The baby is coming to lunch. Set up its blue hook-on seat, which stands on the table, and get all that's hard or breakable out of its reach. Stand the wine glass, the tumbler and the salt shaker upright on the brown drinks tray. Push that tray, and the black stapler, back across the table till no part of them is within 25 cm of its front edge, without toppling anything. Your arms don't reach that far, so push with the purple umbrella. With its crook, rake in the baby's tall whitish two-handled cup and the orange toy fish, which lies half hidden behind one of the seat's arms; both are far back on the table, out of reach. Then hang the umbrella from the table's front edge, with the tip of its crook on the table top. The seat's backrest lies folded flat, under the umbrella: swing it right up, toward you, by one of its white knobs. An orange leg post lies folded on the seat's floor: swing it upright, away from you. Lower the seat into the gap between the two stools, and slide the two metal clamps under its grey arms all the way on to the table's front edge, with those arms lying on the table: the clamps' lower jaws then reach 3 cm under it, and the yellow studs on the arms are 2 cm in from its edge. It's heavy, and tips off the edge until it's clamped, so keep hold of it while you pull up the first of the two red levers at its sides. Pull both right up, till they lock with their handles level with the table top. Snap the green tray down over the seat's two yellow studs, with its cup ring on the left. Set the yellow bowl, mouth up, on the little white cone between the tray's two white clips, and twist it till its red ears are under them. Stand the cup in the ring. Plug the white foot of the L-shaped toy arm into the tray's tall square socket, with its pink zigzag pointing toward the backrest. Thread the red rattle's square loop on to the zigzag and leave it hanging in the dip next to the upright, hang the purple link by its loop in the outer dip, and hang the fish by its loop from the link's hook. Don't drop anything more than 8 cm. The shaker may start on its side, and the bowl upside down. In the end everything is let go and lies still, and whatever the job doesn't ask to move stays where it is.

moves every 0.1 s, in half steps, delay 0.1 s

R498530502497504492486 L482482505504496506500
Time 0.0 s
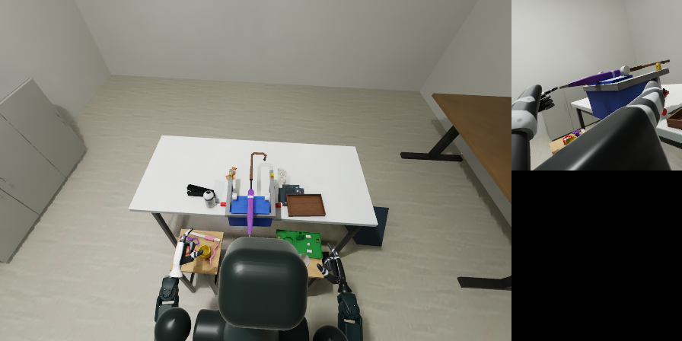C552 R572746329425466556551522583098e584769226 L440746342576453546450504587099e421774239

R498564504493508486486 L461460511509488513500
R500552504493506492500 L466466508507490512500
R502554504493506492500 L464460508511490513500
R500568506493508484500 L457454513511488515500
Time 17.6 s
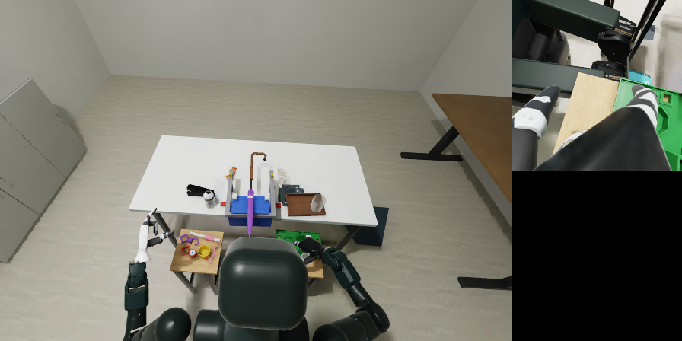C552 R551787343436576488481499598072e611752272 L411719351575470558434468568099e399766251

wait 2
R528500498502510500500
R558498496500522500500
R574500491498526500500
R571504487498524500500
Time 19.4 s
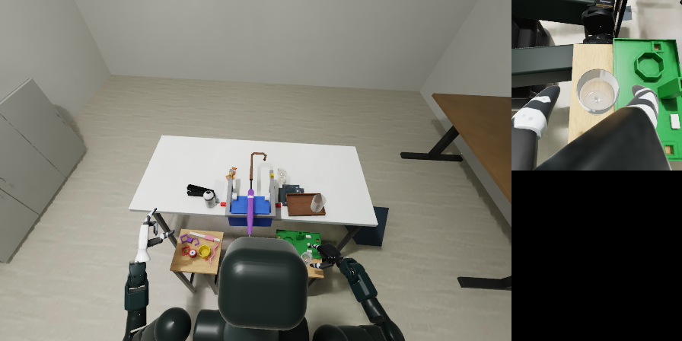C552 R572787341435576505506499600072e617748258 L411719351575470558434468568099e399766251

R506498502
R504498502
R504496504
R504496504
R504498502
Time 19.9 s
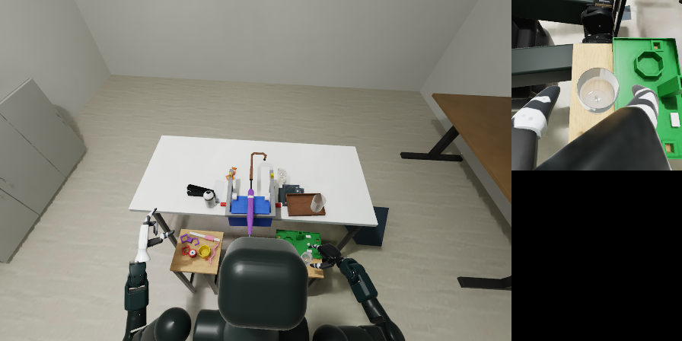C552 R572787341435576505506499600072e617748258 L411719351575470558434468568099e399766251

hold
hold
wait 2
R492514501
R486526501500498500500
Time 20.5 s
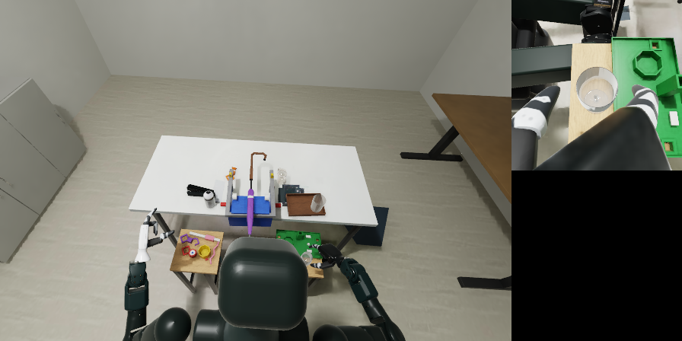C552 R573787341435576506507498600072e617748258 L411719351575470558434468568099e399766251

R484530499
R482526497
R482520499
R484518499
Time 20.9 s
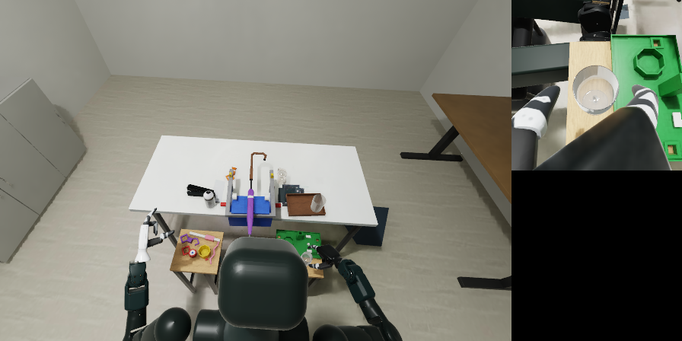C552 R571791342436576507508498600073e616750258 L411719351575470558434468568099e399766251

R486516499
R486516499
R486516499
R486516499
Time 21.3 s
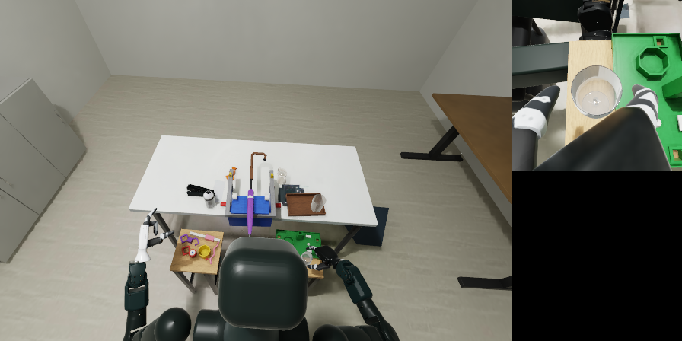C552 R570794341435576507508498600073e614752258 L411719351575470558434468568099e399766251

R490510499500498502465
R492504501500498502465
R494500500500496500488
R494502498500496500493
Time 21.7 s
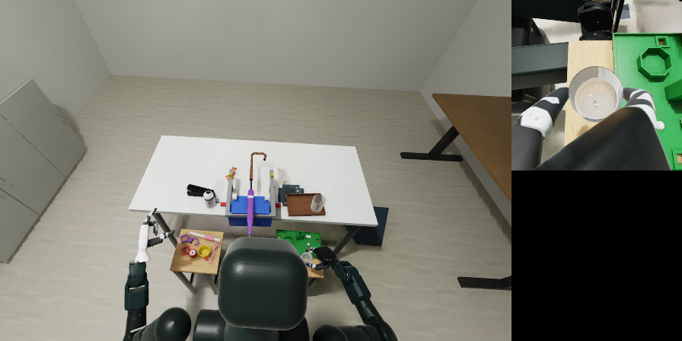C552 R569795342435576507508498600053e613753258 L411719351575470558434468568099e399766251

R494500498500498500493
R496500498500498500493
R496502498
hold
R496500498
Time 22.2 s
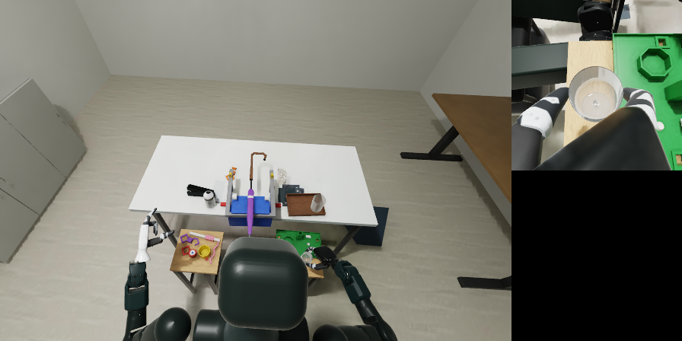C552 R569795342435576506508498600053e613753259 L411719351575470558434468568099e399766251

hold
hold
R501478492
R503454484
R503438486
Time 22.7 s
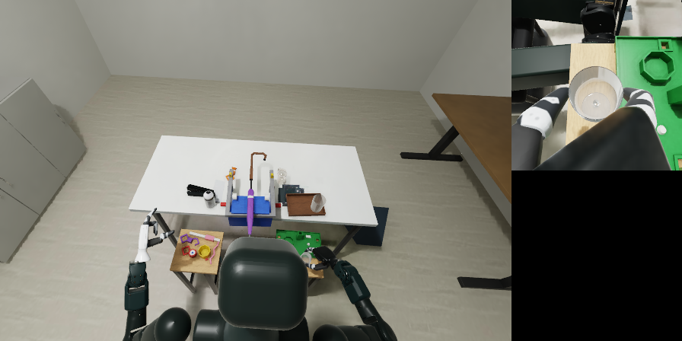C552 R567794340434575505506499600053e614752258 L411719351575470558434468568099e399766251

R510434495506502498490
R498424524516498499490
R487412551524496500490
R483406573528498500490
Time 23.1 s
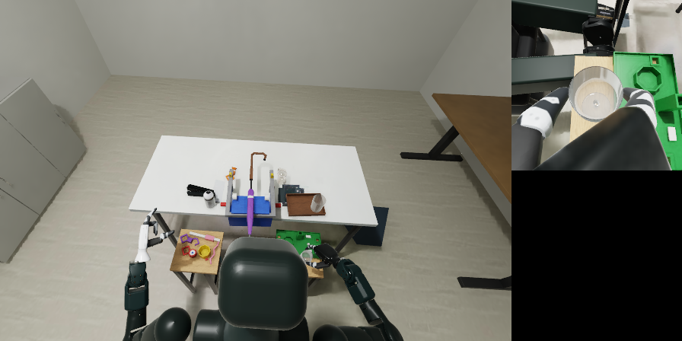C552 R566782341434575508504494600053e616749258 L411719351575470558434468568099e399766251

R482400587530502502490
R484404593528504504490
R486408597526506504490
R487416601522510505490
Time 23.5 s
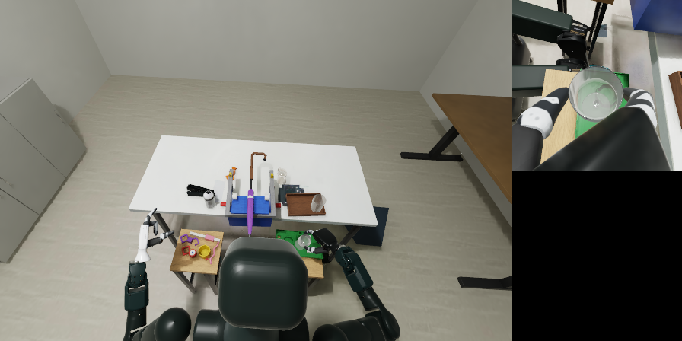C552 R563766355433572519504478597053e615748269 L411719351575470558434468568099e399766251

R487420605520512505490
R488432595514510503490
R492440587510512503490
R495446580508512503490
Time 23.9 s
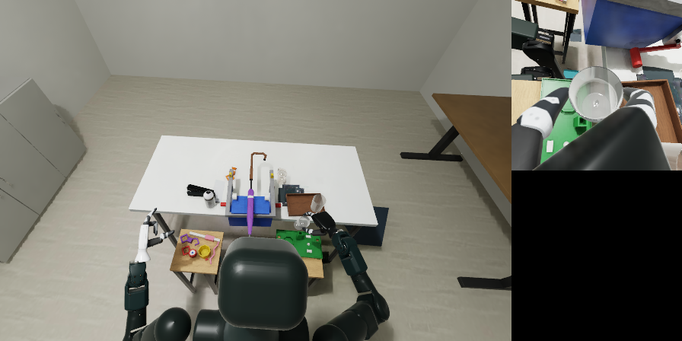C552 R561754372434568531511468594053e611747282 L411719351575470558434468568099e399766251

R497454578504514504490
R501460580500516504490
R503460580498518504490
R499466552500510504490
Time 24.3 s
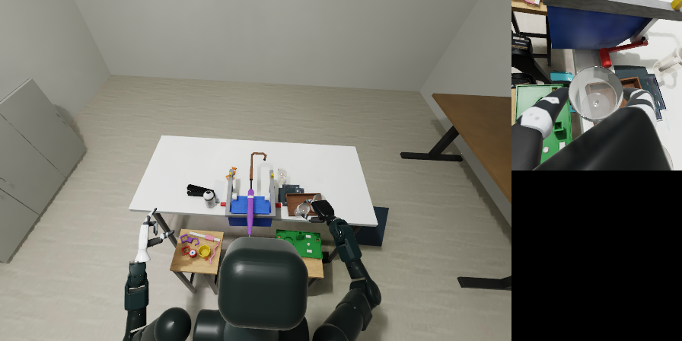C552 R562749386437568537521469593053e606744293 L411719351575470558434468568099e399766251

R503472552498512502490
R514482565492520503490
R517480573490522503490
R517480571486522505490
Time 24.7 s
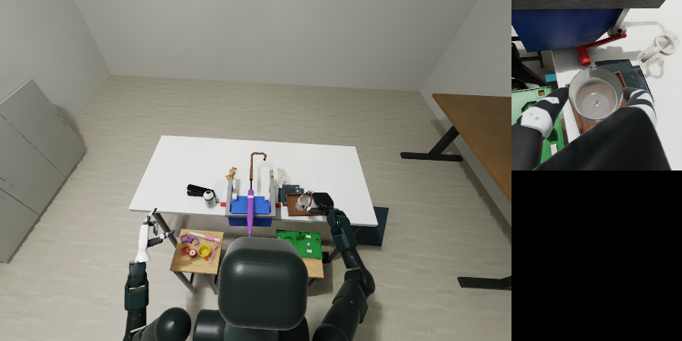C552 R564748397440569540531474591053e601740302 L411719351575470558434468568099e399766251

R518482563486522505490
R516482553488518505490
R515486543488516505490
R514490535488516503490e468480534
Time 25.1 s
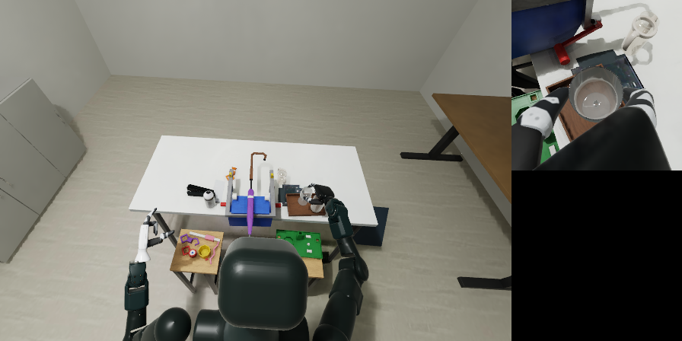C552 R568747408443572540544485589053e596735311 L411719351575470558434468568099e399766251

R512490529490514503490e470486528
R504492524492510507490
R503494518494508504490
R507492512498506502490
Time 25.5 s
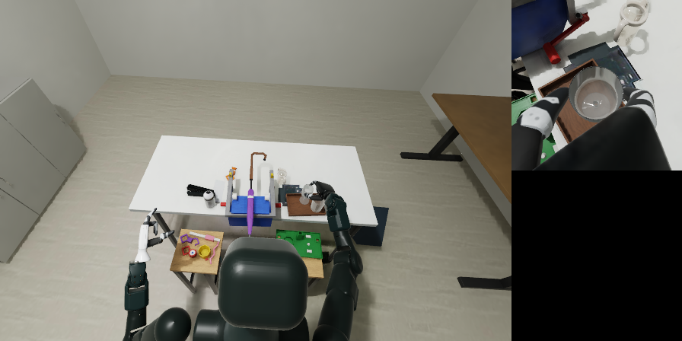C552 R571749412446575538550493586053e591731316 L411719351575470558434468568099e399766251

R509492511498506502490
R511496513494508502490
R511496515492510503490
R511494513494510502490e479490515
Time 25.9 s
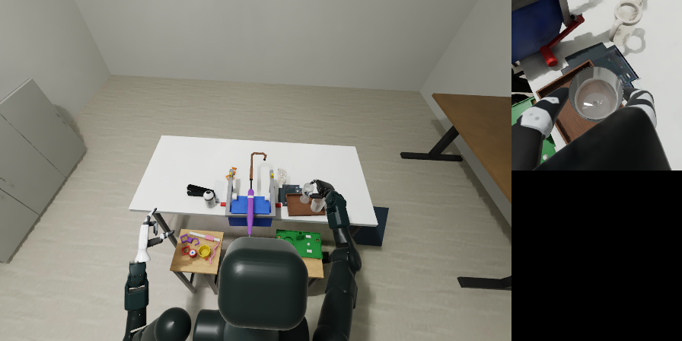C552 R572748414446575537553497584053e590729318 L411719351575470558434468568099e399766251

R507490510e485498509
R496494504
R496496502
R502494502
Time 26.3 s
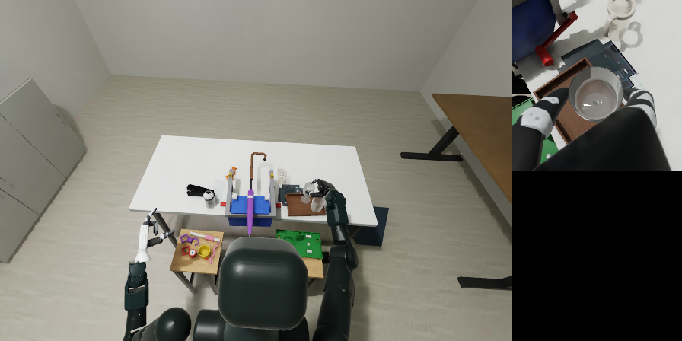C552 R573749415447576537556499583053e587728320 L411719351575470558434468568099e399766251

R504494502
R504494502
R504496502
R504498502
R502498500
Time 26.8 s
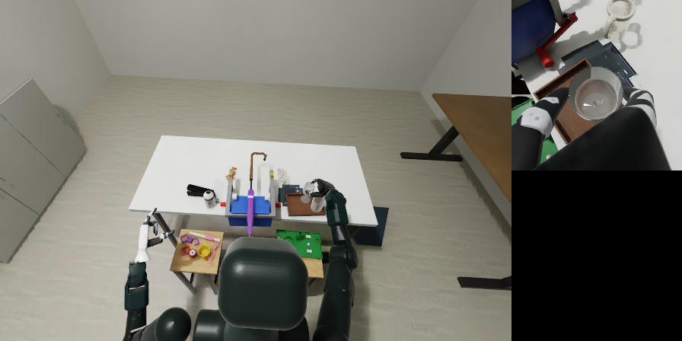C552 R573748415447576537557499582053e587728320 L411719351575470558434468568099e399766251

hold
hold
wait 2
R502516502
R502528502
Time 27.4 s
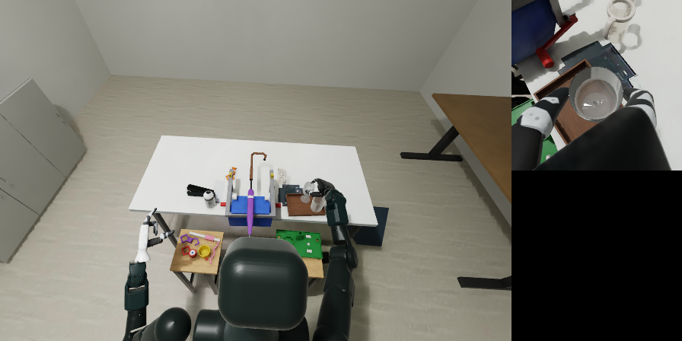C552 R573748415447576538556499583053e587728320 L411719351575470558434468568099e399766251

R502530502
R498522500
R498518500
R498516500
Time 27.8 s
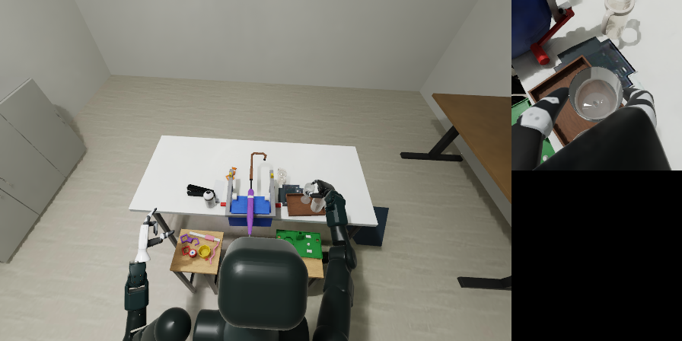C552 R574752416447576538557499582053e586729320 L411719351575470558434468568099e399766251

R496516500
R496516500
R496516500
R498518500e486516499
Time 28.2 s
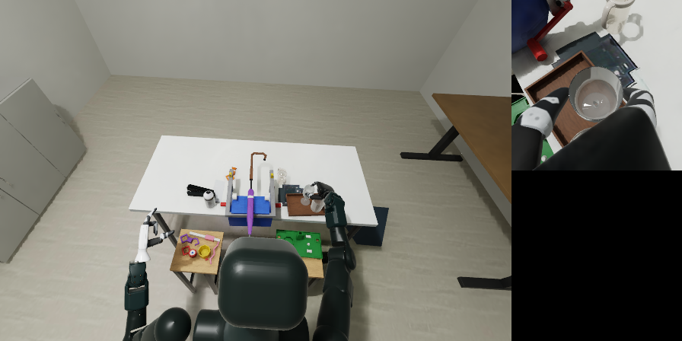C552 R574755416448576538557499582053e586731319 L411719351575470558434468568099e399766251

R498512500e488514499
R490512497
R490508497
R494504498
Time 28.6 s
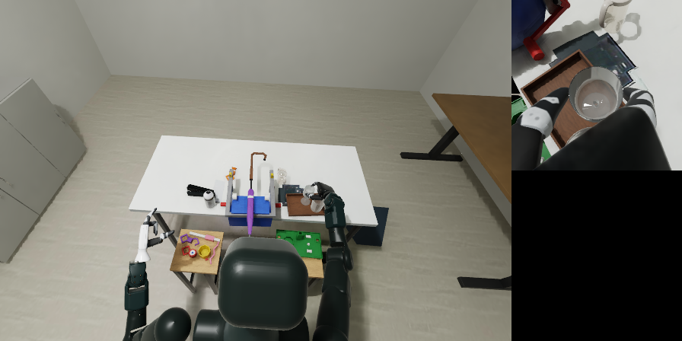C552 R574756416448576539558498582053e584732319 L411719351575470558434468568099e399766251

R494502498
R494502498
R496502498
hold
hold
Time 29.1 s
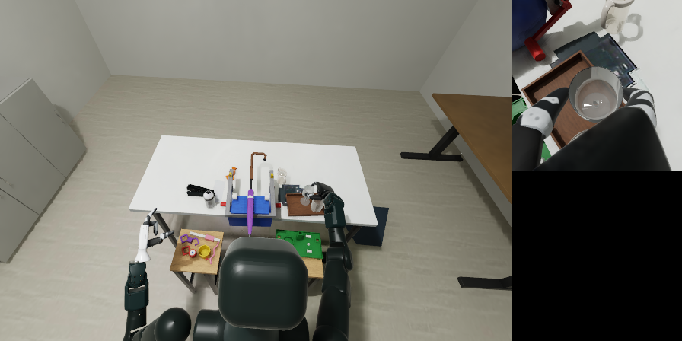C552 R574756416447576538557498582053e584732319 L411719351575470558434468568099e399766251

R498500500500498502518
R498500500500498502518
R502500500500500500508
hold
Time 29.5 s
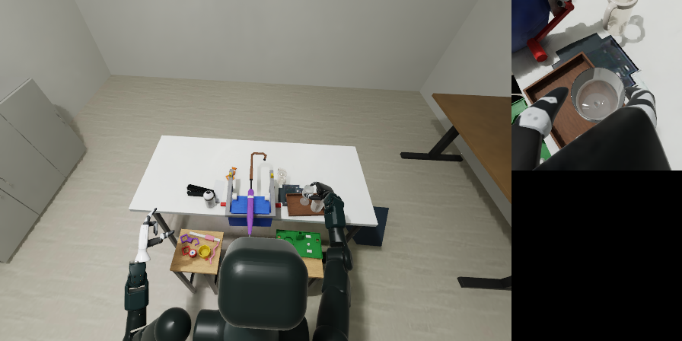C552 R573756416446576538556498583059e584732319 L411719351575470558434468568099e399766251

hold
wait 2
R514486493
R525470486
R535458482
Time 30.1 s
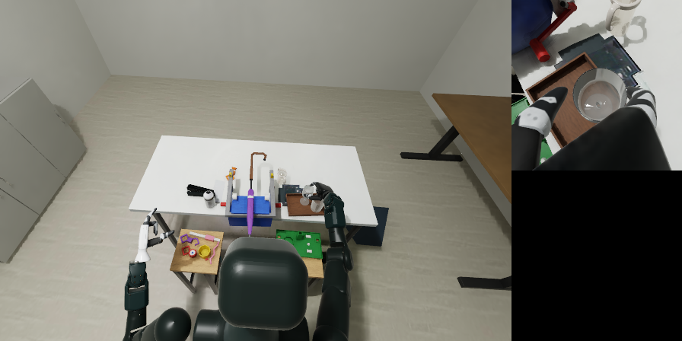C552 R573755415446576536555499584060e585732319 L411719351575470558434468568099e399766251

R545452479
R541460481
R535468486
R521484491
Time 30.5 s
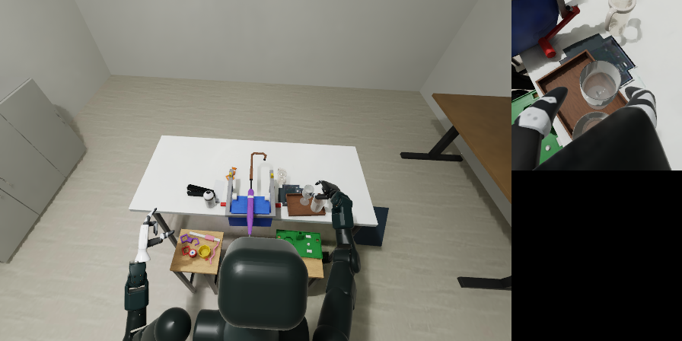C552 R578747412446576537555498584060e590730317 L411719351575470558434468568099e399766251

R512494495e498506498
R504500498e494508500
R496504500
R492504501
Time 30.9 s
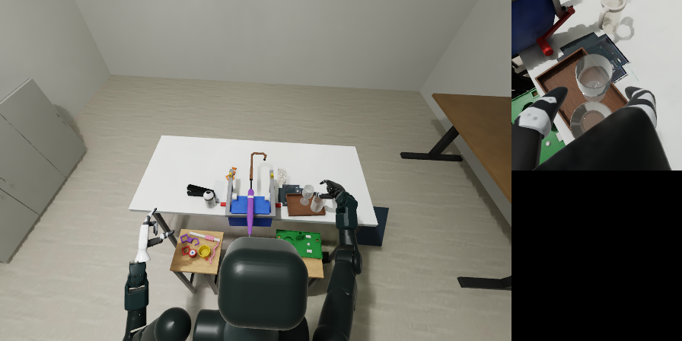C552 R582745411446575539557498582060e592730317 L411719351575470558434468568099e399766251

R496502500
hold
hold
hold
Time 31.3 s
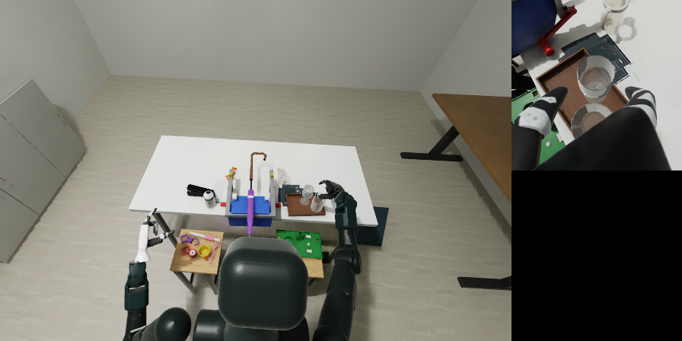C552 R581745411446575538556498583060e591731316 L411719351575470558434468568099e399766251

R506498474508502497500 L523512484499500508474
R513496449516502495500 L546524471495502518474
R521510451510502495500 L544522471495502514492
R532520442510504495500 L542528471493502516500
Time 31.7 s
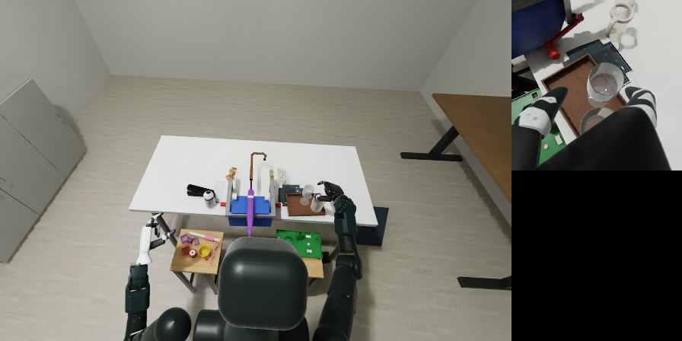C552 R579742406446573543554491584060e593736312 L415720348577476558437463568073e399766248

R534512432514504495500e518566433 L548534471493500522500
R533512420518502493500e513572423 L554536466492500525500
R517522447508500495500 L535524478493500512500
R512526445508500495500 L531526484493498512500
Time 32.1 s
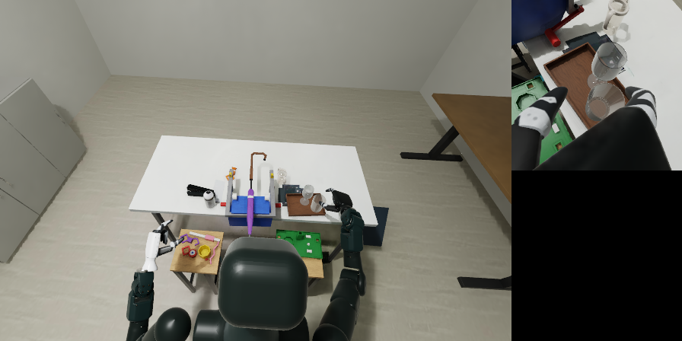C552 R586741395450569552556480580060e597746300 L423725343580489559443456569073e401765242

R516512435516500495500 L535536488491496521500
R521508424520500493500e499558422 L545540483489498521500
R523518418516500495500e495556418 L540544503487496517500
R519518419516500497500 L536548524487492515500
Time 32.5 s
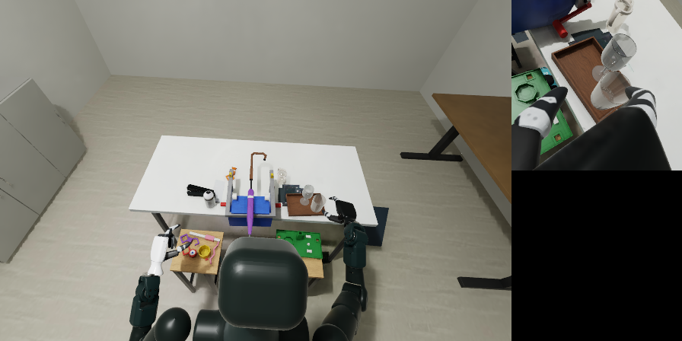C552 R589740383452564560554468578060e599754289 L430732341578505563447453570073e403766239

R517520419516500495500 L534548534487490513500
R515520447508502497500 L527522520494496504500
R515518449508502497500 L520516533494498498500e539530542
R516506441514500495500 L510528553490494499500e548536559
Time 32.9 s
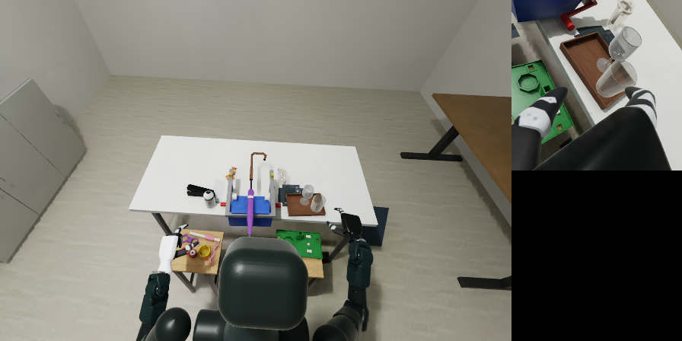C552 R591742371454559566553458574060e599762275 L435740346574516566447454571073e407769243

R521504428516500495500 L506528568492492495500
R517514447508502497500 L505518550494494494500
R516514445510502495500 L505518552494496494500e544522557
R518506437516500495500 L502522562492494495500e553524569
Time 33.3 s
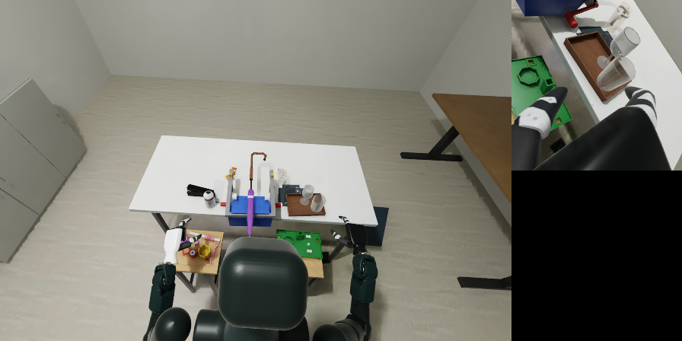C552 R594741360455553572551449569060e598765263 L435746356570520568443459571073e413774253

R521506426516500495500 L501524574489494491500
R515516449506502498500 L501510552494496494500
R511516461504502500500 L501514552492496495500e540508558
R512506463508500499500 L502522560489498493500e548508567
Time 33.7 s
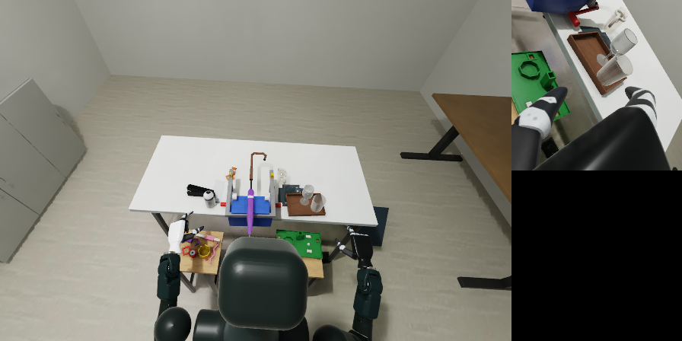C552 R597741350456547577549441564060e597767251 L435750368568522570439466571073e420777265

R513502461510502497500 L505524574487498489500
R508506473 L501512552494498494500
R503506486 L503514550492498497500e536496556
R502502496 L502524560486498495500e542494565
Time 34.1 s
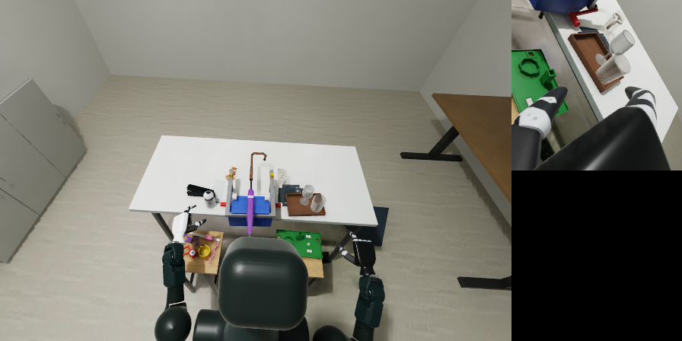C552 R598741345457544579549438561060e595768245 L435754379568525569436473572073e426777276

L505528572483500489500
L505510550491500493500
L501518546490500495500e529488550
L499526548486500495500e534484556
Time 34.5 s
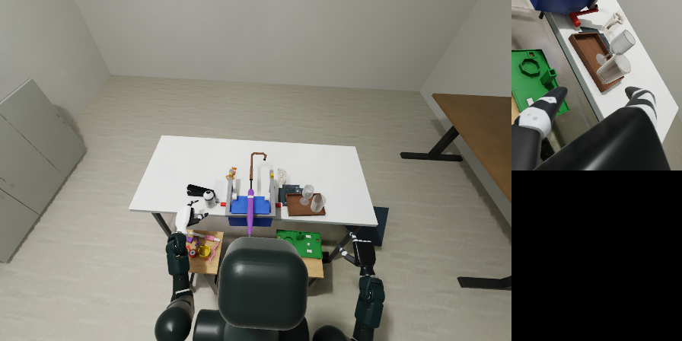C552 R598741344457544579549438561060e595768245 L435759389569528567435482574073e431775287

L503526550485500491500
L507514542489502493500
L502512532492500497500
L500514524492500499500e526488532
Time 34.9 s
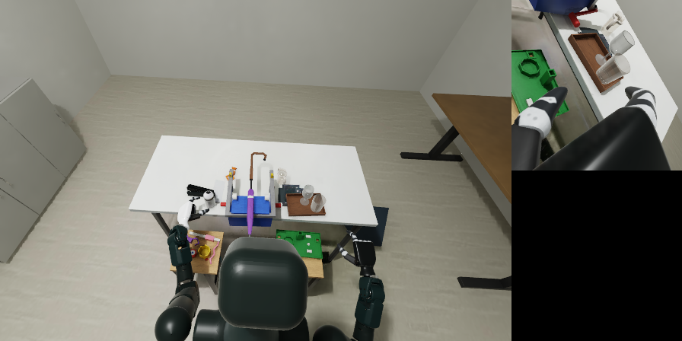C552 R598741344457544579549438561060e595768245 L435764397570531564435492575073e435773295

L499512520492500499500e530488530
L503506518496500494500
L505506516496500496500
L501510514496500496500
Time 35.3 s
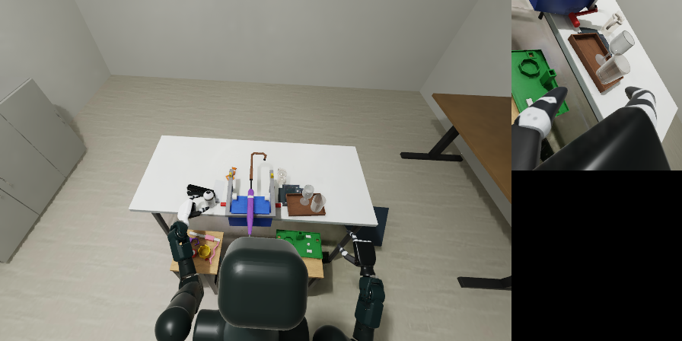C552 R598741344457544579549438561060e595768245 L434766401570534563434496575073e437770300

L501510514494500496500e517490521
L501510514494500498500e522488523
L505502512
L506500506
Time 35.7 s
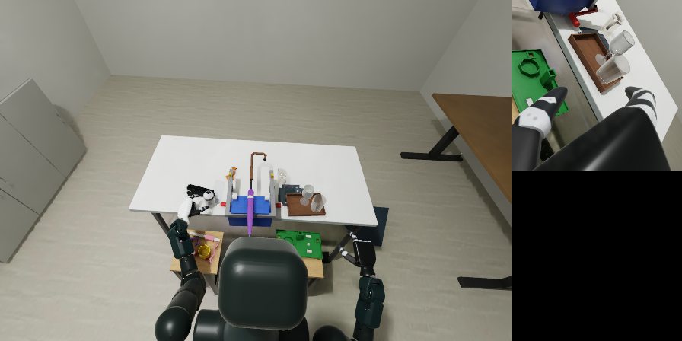C552 R598741344457544579549438561060e595768245 L433768403570535562434499575073e439769303

hold
hold
L502502500
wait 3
L513510509
L519518517
L523518517
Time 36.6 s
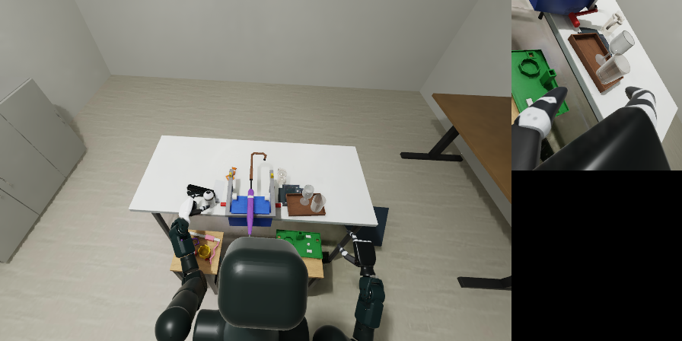C552 R598741344457544579549437561061e595768245 L434770404570535562434500575073e440768304

L515510511
L513506509
L511506509e519494509
L515508509e521494509
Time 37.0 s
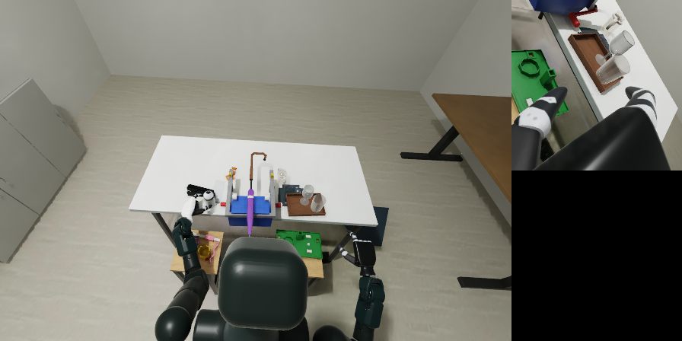C552 R598741344457544579549437561061e595768245 L437772406570536562434500575073e442768305

L515506511
L509506509
L509506509
L507504508
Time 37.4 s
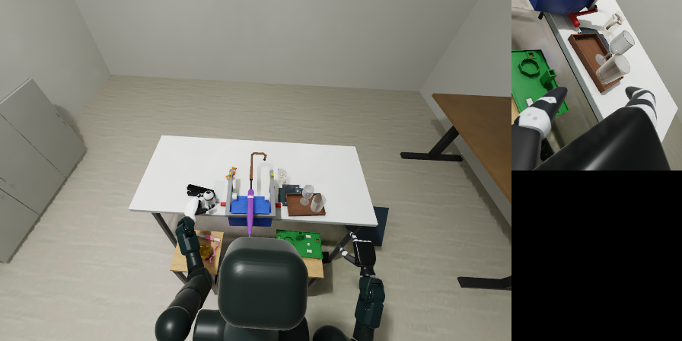C552 R598741344457544579549437561061e595768245 L440774408570535562434500575073e445767306

L504502504502500500468
L500498502502500500468
L500500500500500500491
L498500500500500500492
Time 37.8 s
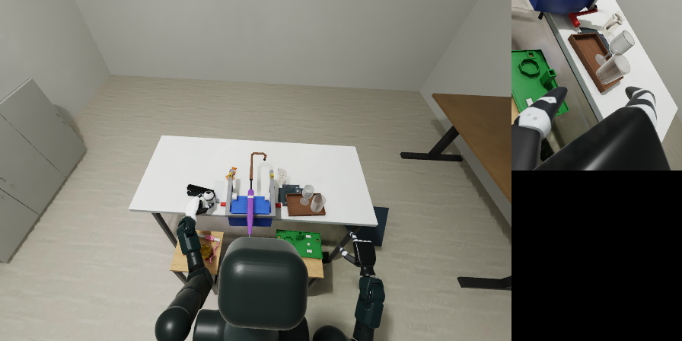C552 R598741344457544579549437561061e595768245 L440774409570535562434499575053e445767306

L500498500500500500492
L500500500500500500492
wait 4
R470506504496494502508 L498478498
R443512510490488507508 L498456498
R454510509492490507505 L498458502
R454506509494492506500 L502454502506500500490
R441512510490488507500 L504456494504502500490
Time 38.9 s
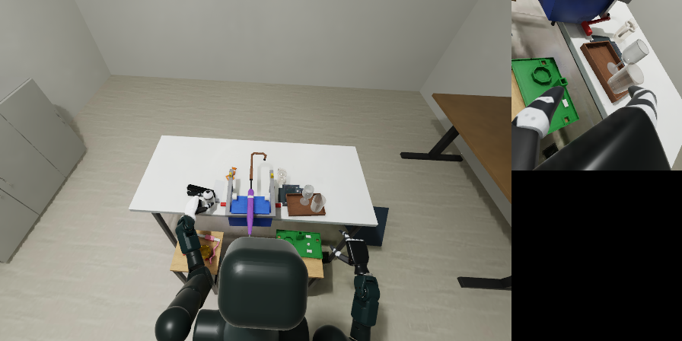C552 R591743345451546574547442567066e594769246 L440771408571536561434502575053e446767307

R429514511489486509500 L503454490
R431512513491488509500 L510472469504508502490e518504493
R429512513491488509500 L519490449502516500490e517514477
R427512513491486509500 L522504438502516498490
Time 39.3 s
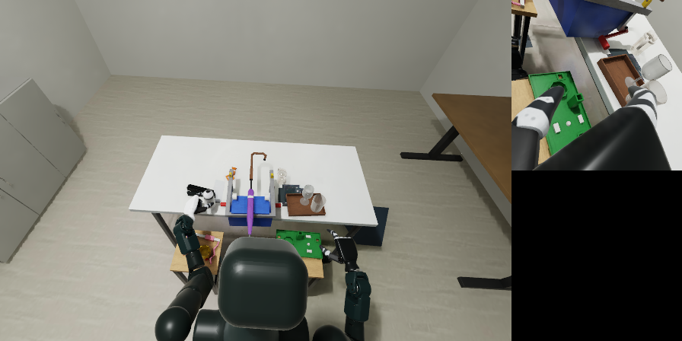C552 R578747347443549566543449575066e591770250 L443766404574536557438501579053e446767306

R427510513491486509500 L520510435502514500490
R427510513491486509500 L522512432500516500490
R429510513491486509500 L526512432500516500490
R429512513489488509500 L528508436500516500490
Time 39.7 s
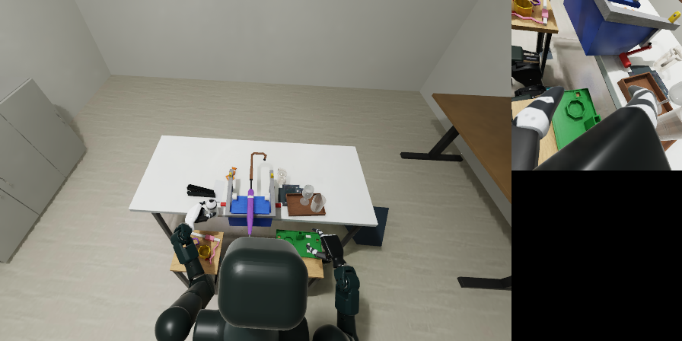C552 R563750348434550556537458583066e587772255 L447769391580536547448503585053e448771299

R427514515489488511500 L530510434500518500490
R427512515489486511500 L532510436500520500490e481522449
R427512515489486509500e476504536 L532512438500520502490e475522448
R429510515491486509500 L530516436498520504490
